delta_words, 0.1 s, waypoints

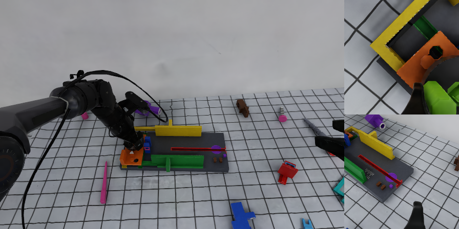R 302 340 262, -51 51 69, 80 1 60, 59. L -136 504 381, 18 97 17, 68 0 -74, 59. Camera 577, -3 72 69, 100 4 0

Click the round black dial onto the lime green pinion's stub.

R right 0 tipaway 0 open 1 L down 7 tipnear 1 close 41
